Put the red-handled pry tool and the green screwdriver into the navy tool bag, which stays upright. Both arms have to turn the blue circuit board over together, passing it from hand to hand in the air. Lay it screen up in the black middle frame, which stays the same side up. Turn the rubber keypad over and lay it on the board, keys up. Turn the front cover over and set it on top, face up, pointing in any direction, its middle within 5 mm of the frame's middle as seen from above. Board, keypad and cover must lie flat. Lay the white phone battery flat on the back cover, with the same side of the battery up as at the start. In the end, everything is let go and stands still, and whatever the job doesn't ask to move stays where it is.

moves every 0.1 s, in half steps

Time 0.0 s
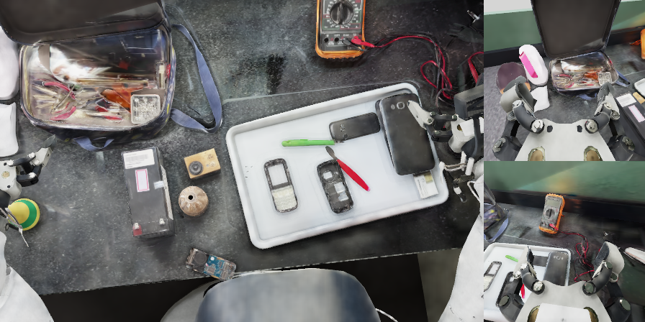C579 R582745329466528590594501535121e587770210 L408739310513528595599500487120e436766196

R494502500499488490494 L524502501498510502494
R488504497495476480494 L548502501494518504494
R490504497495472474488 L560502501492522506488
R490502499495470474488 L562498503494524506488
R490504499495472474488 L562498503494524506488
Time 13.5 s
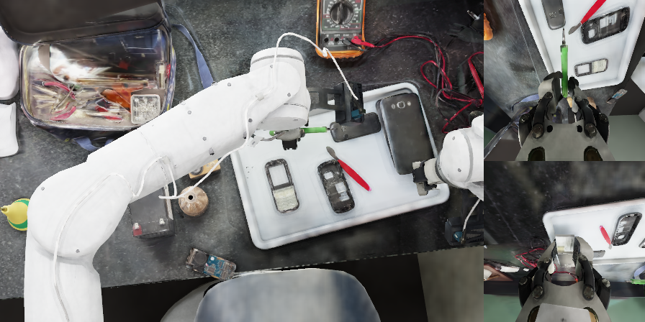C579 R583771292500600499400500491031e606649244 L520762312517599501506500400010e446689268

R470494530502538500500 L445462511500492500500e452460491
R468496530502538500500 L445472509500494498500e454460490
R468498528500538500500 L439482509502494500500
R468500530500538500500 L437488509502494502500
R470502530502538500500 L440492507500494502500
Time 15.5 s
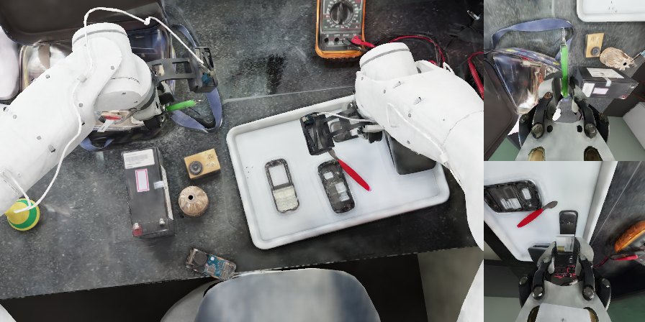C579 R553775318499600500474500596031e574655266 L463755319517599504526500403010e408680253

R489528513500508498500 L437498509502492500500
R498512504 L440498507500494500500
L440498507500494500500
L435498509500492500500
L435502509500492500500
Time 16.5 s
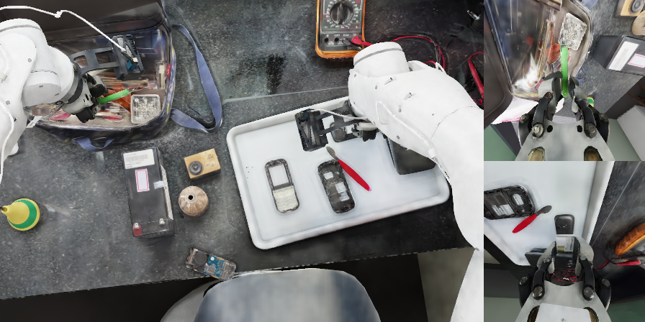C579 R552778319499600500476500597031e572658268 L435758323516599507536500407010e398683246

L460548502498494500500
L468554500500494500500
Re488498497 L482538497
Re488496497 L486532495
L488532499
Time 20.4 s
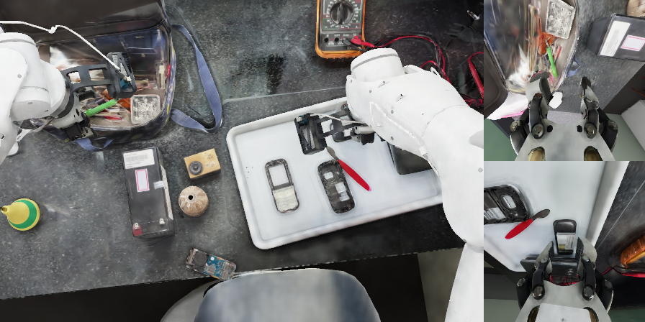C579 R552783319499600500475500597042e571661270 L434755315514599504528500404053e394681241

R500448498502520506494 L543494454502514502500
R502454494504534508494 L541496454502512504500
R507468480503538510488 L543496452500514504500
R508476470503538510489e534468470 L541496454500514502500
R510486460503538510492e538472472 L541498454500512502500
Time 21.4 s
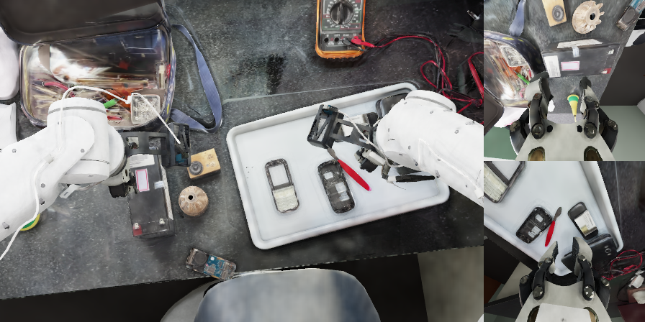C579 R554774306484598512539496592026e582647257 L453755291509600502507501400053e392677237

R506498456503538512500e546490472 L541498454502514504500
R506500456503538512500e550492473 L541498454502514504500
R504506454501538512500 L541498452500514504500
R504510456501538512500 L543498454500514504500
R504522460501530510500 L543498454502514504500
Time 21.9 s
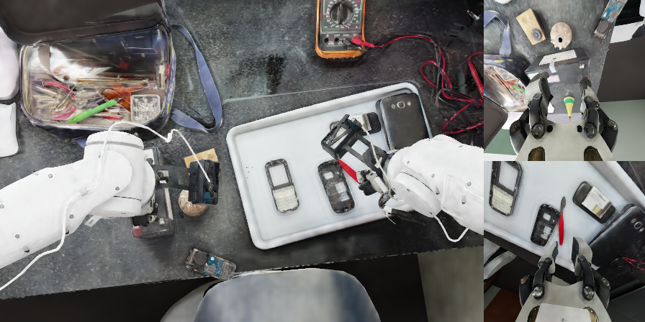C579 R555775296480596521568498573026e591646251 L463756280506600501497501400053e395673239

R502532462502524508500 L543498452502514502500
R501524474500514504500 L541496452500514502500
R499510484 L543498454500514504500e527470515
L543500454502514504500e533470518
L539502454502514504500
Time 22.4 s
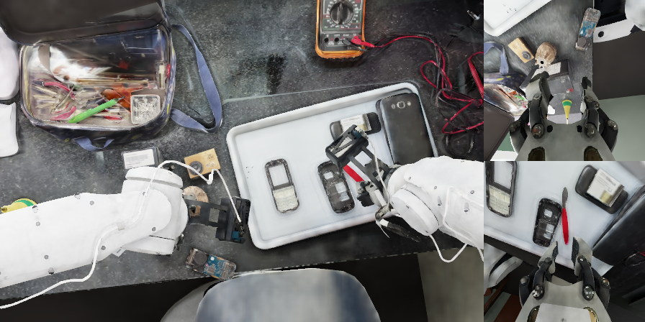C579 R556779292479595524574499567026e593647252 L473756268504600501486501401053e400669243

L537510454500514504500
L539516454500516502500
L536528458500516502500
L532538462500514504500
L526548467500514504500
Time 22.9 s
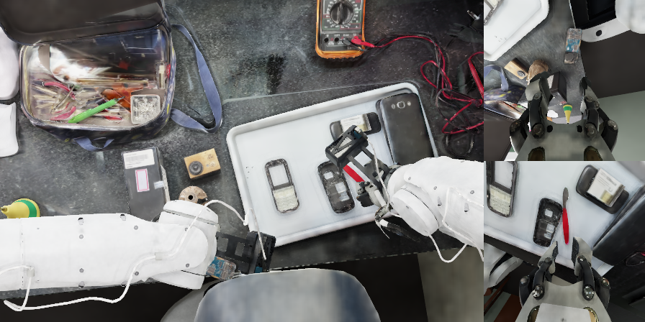C579 R556779292479595524574500567026e593647252 L481762259501600501475502403053e408669250

L517554473498514504500
L511554479498508502500
L509546484
L507538486
L504522492
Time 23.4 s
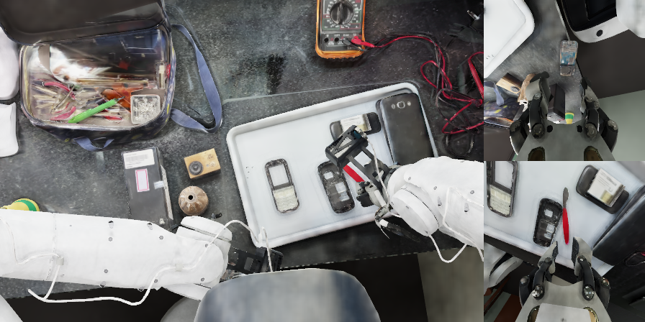C579 R556779292479595524574500567026e593647252 L483773255500600501470501405053e413674255

L502518494
L504518496
L504520494
L504516496
L504516496
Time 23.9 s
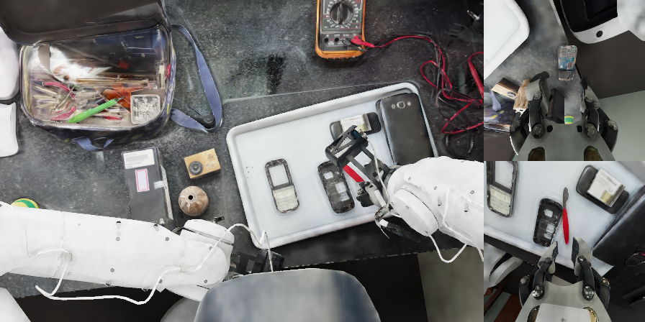C579 R556779292479595524574500567026e593647252 L484777254500600501470501405053e415677257

L504516496
L502516496
L502510496
L502504498
hold
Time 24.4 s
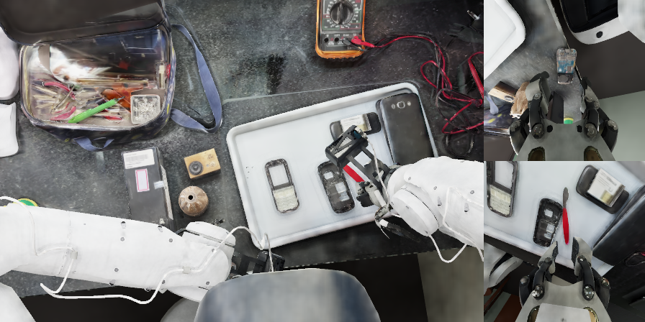C579 R556779292479595524574500567026e593648253 L484780254500600501470501405053e416678258

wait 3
R502506502 L500506498
R504512502 L500512498
R504510504 L500510498
R504510504500498500500 L500510498
R504512504 L500512498
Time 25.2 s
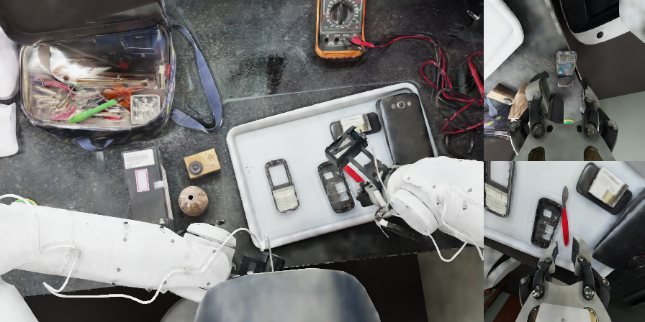C579 R556781293479595523574500568026e593649254 L485782254500600501470501405053e417679259

R504510502 L498512498
R504510502 L498512498
R502512504 L498512500
R502510504 L500510498
R502510502 L500510500
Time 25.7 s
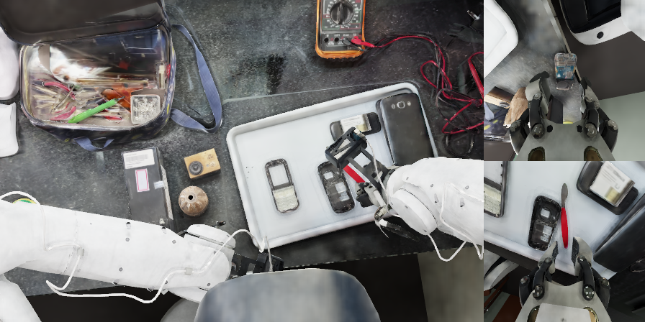C579 R556784293479595523574500568026e593651256 L484784253500600501470501405053e417681259

R502512504 L500512500
R502510502 L500510500
R500510502 L500512500
R500512502 L500514500
R500508502 L498510498
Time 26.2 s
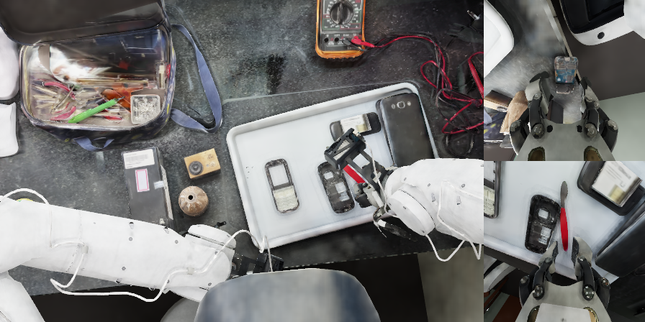C579 R556786293479595523574500568026e593653258 L484787253500600501470501405053e418683260

R502504502 L500504498
R502502504
R502504502
R502504502
R500504502
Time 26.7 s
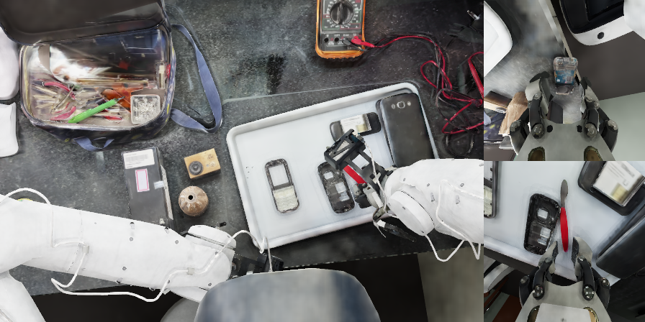C579 R556787293479595523574500568026e593654259 L484788253500600501470501405053e418683260

R500504504
R500504504
R500500500
R500500500
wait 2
L500500500500500500494
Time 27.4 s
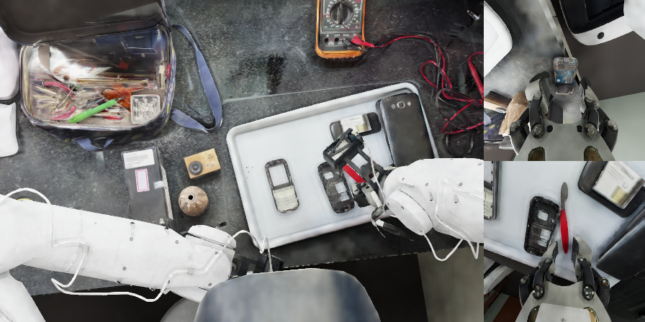C579 R556787293478595524574500568026e592654260 L484788253500600501470501405053e418683260

R502498500 L500500500500500500494
R502498500500500500494 L500500500500500500488
R500500500500500500494 L500502500500500500488
R500500500500500500488 L500502500500500500488
R500500502500500500489 L500502500500500500488
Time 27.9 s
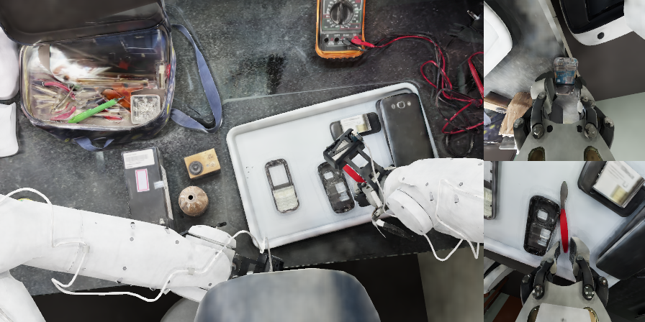C579 R556787293479595523574500568015e592654260 L485788253500600501470501405036e418683260

R500500502500500500490 L500494500500500500488
R500500502500500500493 L500488500500500500488
R498502500500500500494 L500474500500500500494
R498502500500500500495 L500462502500500500494
R500496500500500500495 L500442504502500500494
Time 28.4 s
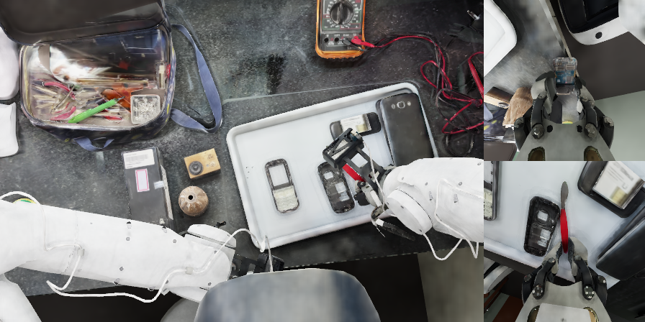C579 R556787293479595523574500568010e592654259 L484782253499600499471499404035e417680259

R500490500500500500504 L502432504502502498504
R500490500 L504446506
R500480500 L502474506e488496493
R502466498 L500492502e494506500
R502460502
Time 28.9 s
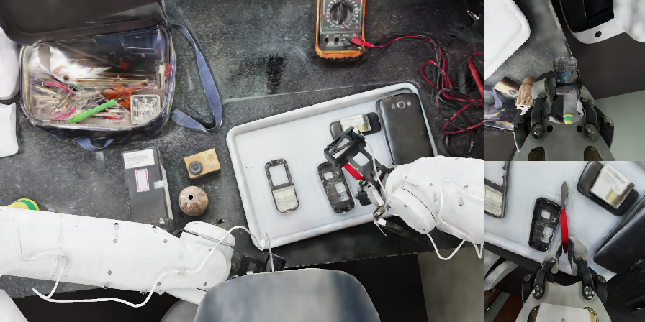C579 R556782293479595523574500568010e593651256 L484774253500600501470501405035e414676256

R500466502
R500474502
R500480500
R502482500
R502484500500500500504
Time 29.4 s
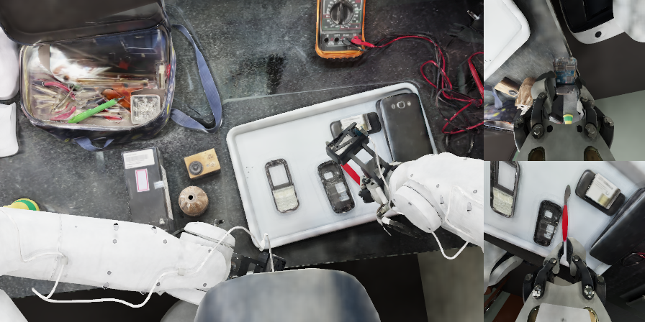C579 R556777293478595523574500568003e593647251 L485774253500600500470501405035e414676256

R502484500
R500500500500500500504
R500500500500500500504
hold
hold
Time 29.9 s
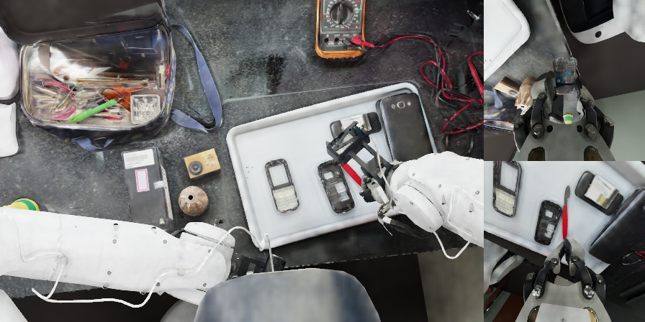C579 R556776293478595523574500568000e593646250 L484774253500600501470501405035e414676256

hold
hold
R500504502500502500524
R498510504500504500524
R496512504500504500518
R496514502
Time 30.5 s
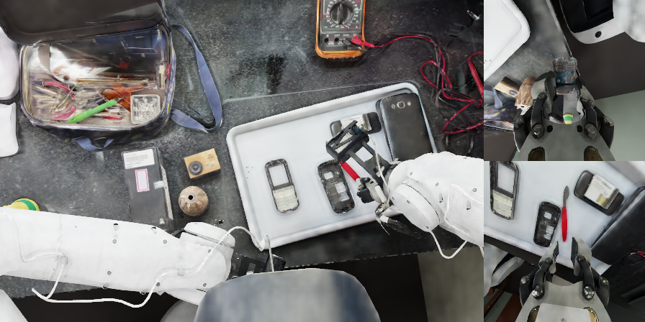C579 R555777294479595524575500566024e593647252 L484774253500600501470501405035e414676256

R498514504500504500500
R498512502
R498512502
R498514502500504500500
R498512502
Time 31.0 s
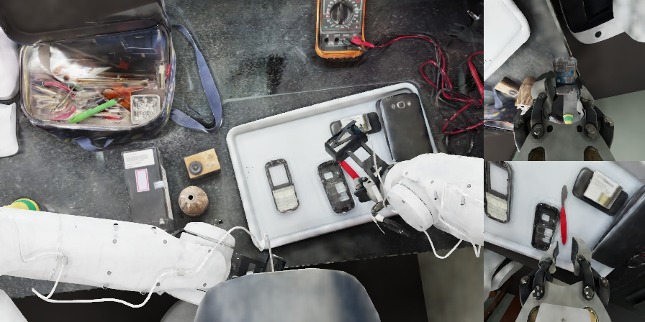C579 R555780294480595524577500564024e593649254 L484774253500600501470501405035e414676256

R498512500500504500500
R500514502
R500514500500504502500
R498514500
R500514500
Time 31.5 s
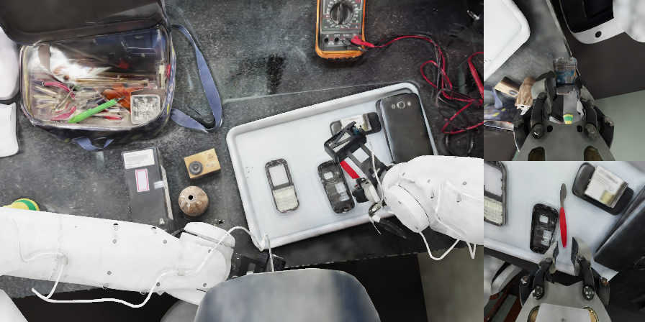C579 R555783294480595525579500562024e593651257 L484774253500600501470501405035e414676256

R500512500
R500514502
R500516502
R498512500
R498508500
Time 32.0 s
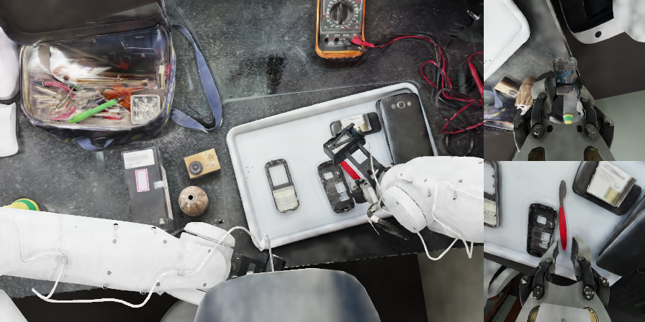C579 R555786294480595524579500562024e592653259 L484774253500600501470501405035e414676256

R498506500
R500504502
R500504502
R500504502
R500506500
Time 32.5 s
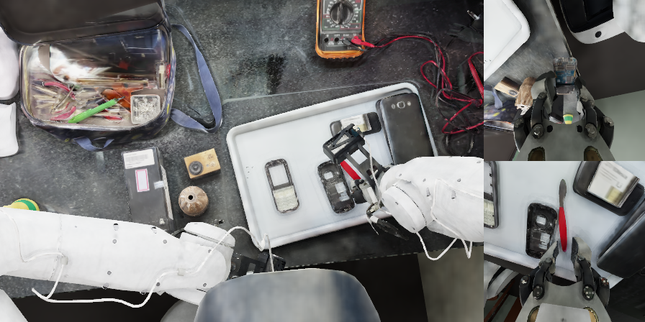C579 R555787294480595524579500562024e592654260 L484774253500600501470501405035e414676256

R500504500
R500504500
R500504502
R500506500
R500508500
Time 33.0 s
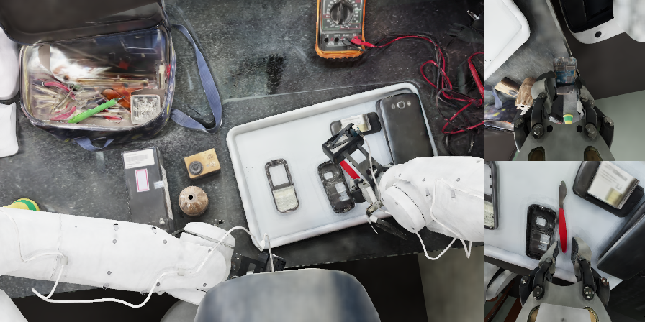C579 R555787295480595525579500562024e592654260 L484774253500600501470501405035e414676256

R500500500
R500500500
hold
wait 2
R500500500
R500500500502500500494
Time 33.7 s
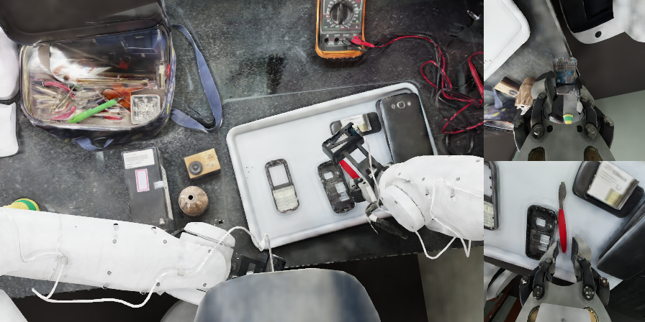C579 R555787295480595525579500562023e592655260 L485774253500600501470501405035e414676256

R500500500502500500494
R498500498500500500488
R500500500500500500489
R500500500500500500491
R500502500500500500494
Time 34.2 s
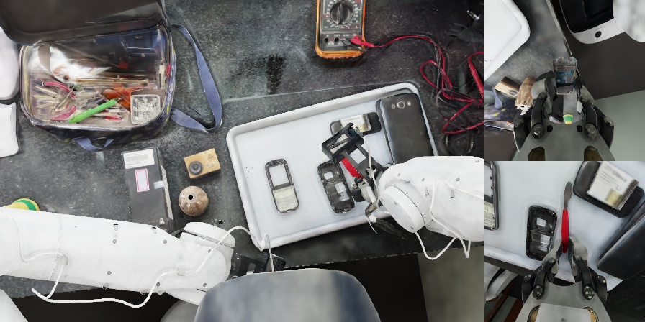C579 R555787295480595525579500562010e592655260 L485774253500600500470501405035e414676256

R500502500500500500495
R500502502500500500495
R500496502500500500504
R500490500
R502474500
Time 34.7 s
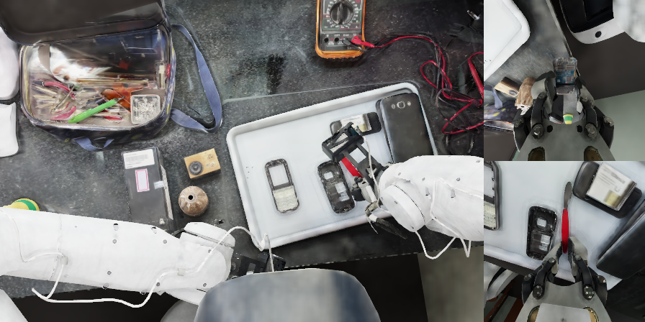C579 R555786295480595525579500562010e592653259 L485774253500600500470501405035e414676256

R500462500
R500440502
R500426502
R500448506
R500480506e511492483
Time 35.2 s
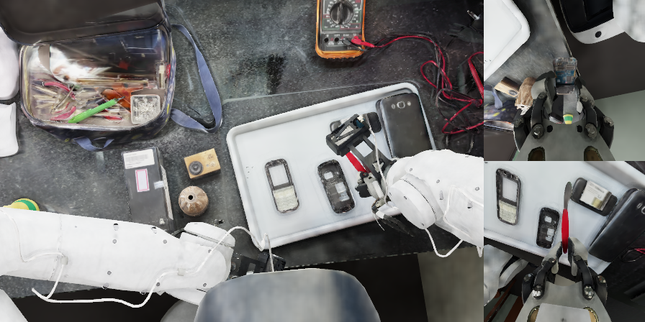C579 R555774295480595525579500562010e594646250 L485774253500600500470501405035e414676256

Re510502497
hold
hold
hold
R476458505502492502500 L500468500500496494500
R451418511502486504500 L500434502499490490500
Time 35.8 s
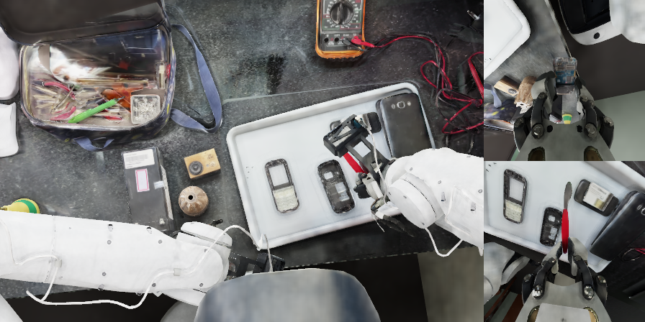C579 R552770294478595523577502564010e594645248 L484770252503600499472500404035e411676254

R441416523506484506500 L497434512501482480500
R442436527508486504500 L495450518501478474500
R445458521504488504500 L487462519500474472500
R445468519504486504500e498504508 L485466523500474470500
R445480519504488504500e495508518 L481472527500474470500e424538420
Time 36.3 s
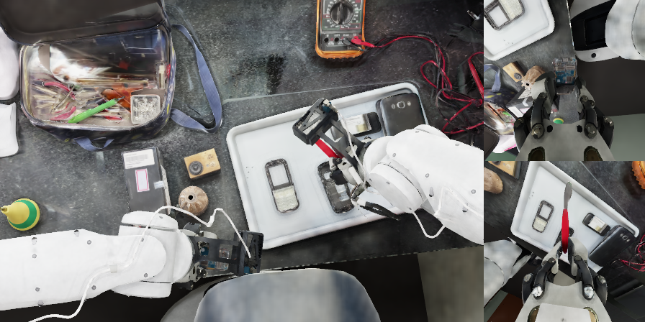C579 R538757299472593524568502573010e592641244 L482759257526597502492504400035e393676238

R441486517502488504500 L476476529500474472500e434542418
R441492517502488504500 L479480527498474472500
R441494517502488504500 L479480527498474470500
R441498517502488504500 L476480529498472470500
R441498519504488504500 L474482531498472472500
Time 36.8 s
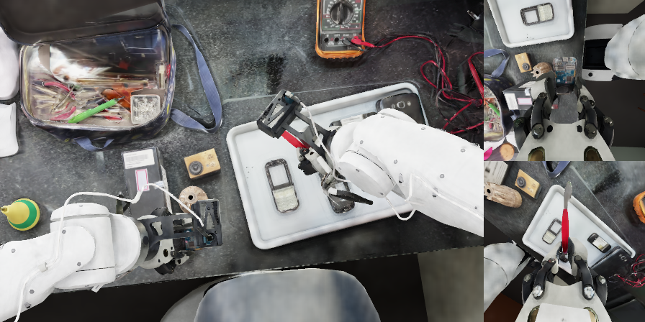C579 R523755303466591522560503580010e587643250 L477753264549587509515502401035e381685219

R441500517502488504500e482518533 L483490519497484484500
R439498517502488504500e484522533 L492498506498494496500
R439500517502488504500
R439500517502488504500
R441500517502488504500
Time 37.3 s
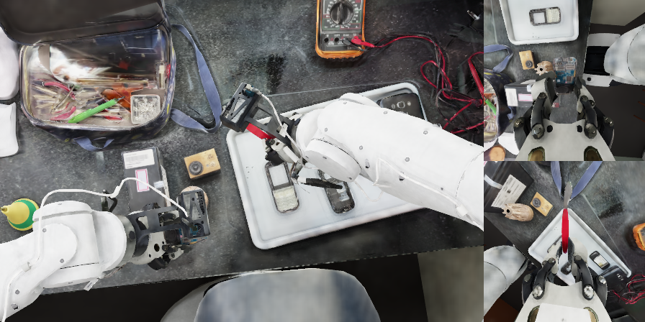C579 R508755307460590520551504586010e581648257 L475753266552585511520500402035e379686214

R441498517504488504500
R441500517504488502500
R439500517502488504500e476526529
R439498517502488504500e478528531
R439498517502488504500
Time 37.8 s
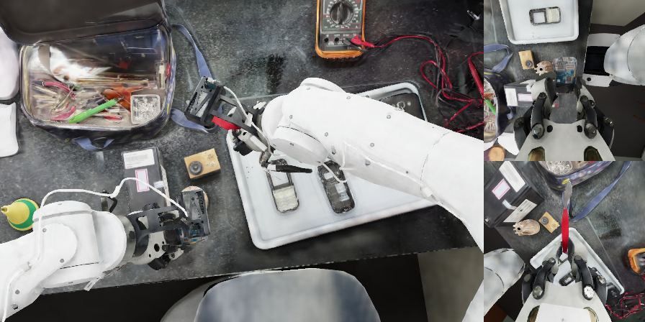C579 R494754311456588517542503591010e574653263 L475753266552585511520500402035e379686214

R439500515502488504500
R439500517502488504500
R441500517502488504500
R441498517502488504500
R441500517502488504500e473534523
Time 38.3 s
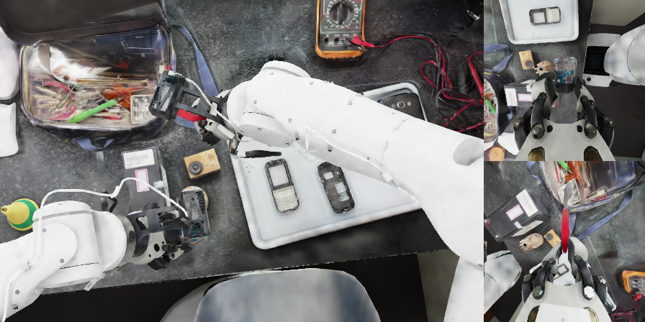C579 R479754315451586513531503595010e565658268 L475753266552585511520500402035e379686214

R439500517502490504500e473538525
R439500515502490504500
R439500515502488504500
R439500517502488504500
R439500519502488504500
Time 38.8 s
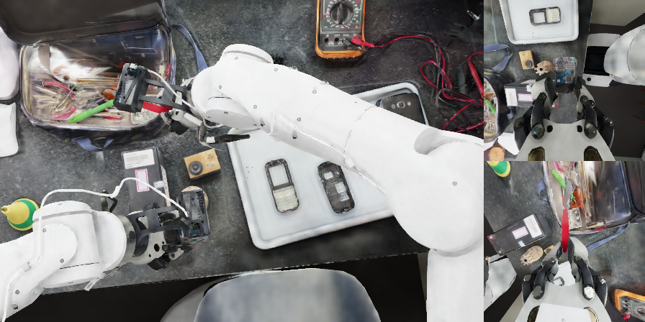C579 R464754319447584509521503598010e556667272 L475753266552585511520500402035e379686214

R439502517502488504500
R441504517504490504500
R441510517504490504500e463558514
R443516515502488504500e461566514
R445526513500490506500
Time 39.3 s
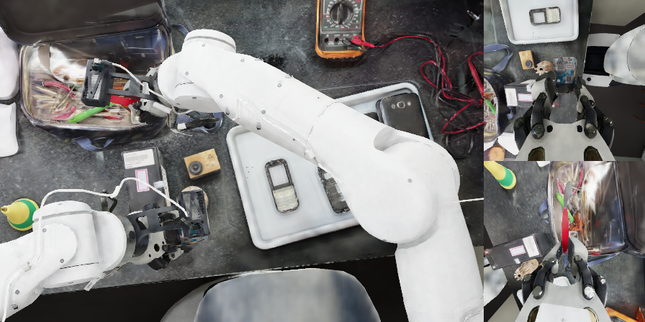C579 R450756323443582505511501599010e546679274 L475753266552585511520500402035e379686214

R449534511502490504500
R459546510502490502500
R472552508500492502500e468574500
R486538505e486552501
R486532501
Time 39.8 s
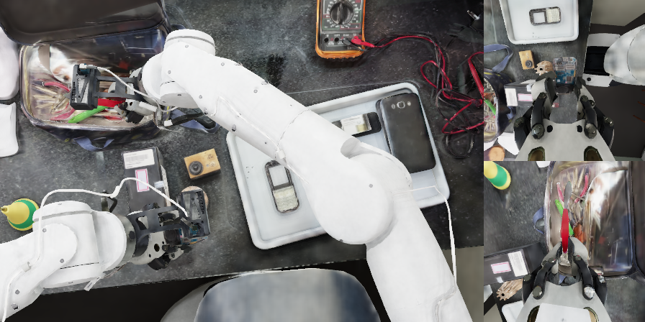C579 R443765325442581502504500600010e537693274 L475753266552585511520500402035e379686214

R488530501
R490532501
R494526502
R494520504
R494518502
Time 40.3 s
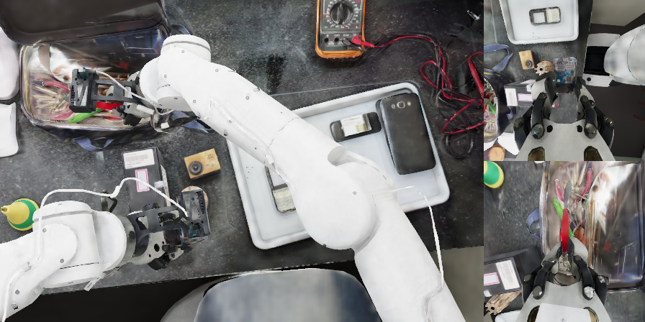C579 R441771325442581502504500600010e534699272 L475753266552585511520500402035e379686214

R496516502e498524500
R496516502e500524500
R494514500
R496514502
R498512500
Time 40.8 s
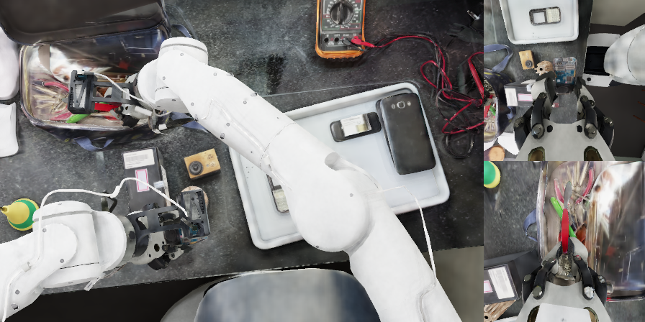C579 R439774325441581502504501600010e532704271 L475753266552585511520500402035e379686214

R502508502
R506506502
R506506502
R506504502
R506504504
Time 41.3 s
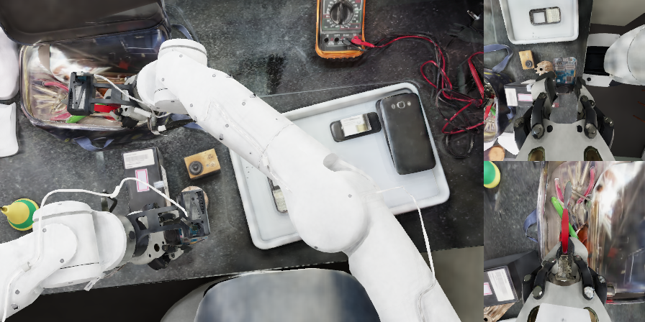C579 R439774325441581502504501600010e532704271 L475753266552585511520500402035e379686214

R506504504
R504502504
R504502504
R504502502
hold
hold
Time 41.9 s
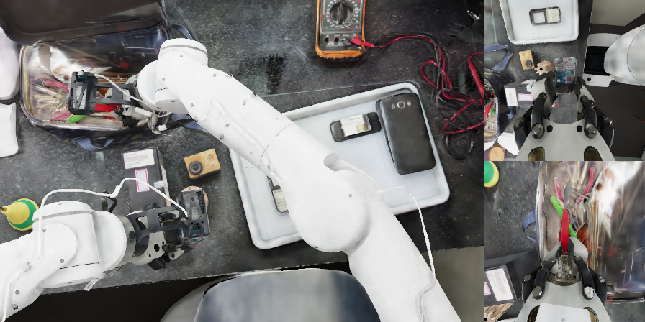C579 R439775325441581502504501600010e532704271 L475753266552585511520500402035e379686214

hold
hold
R502502502500500500514
R502500502500500500508
R502500502502500500513
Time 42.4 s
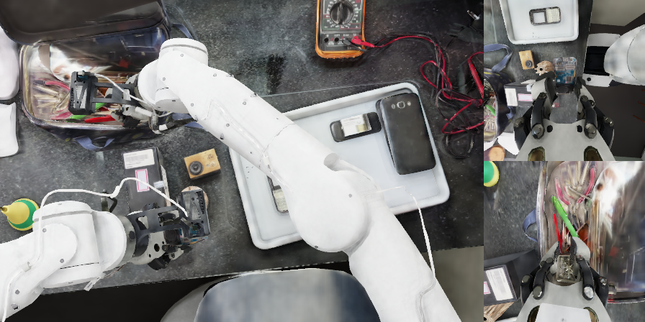C579 R439775325441581502504500600020e532704271 L475753266552585511520500402035e379686214

R502500502502500500507
R502474502500500500506
R504446504
R500422502496504504500
R498416498490504507500
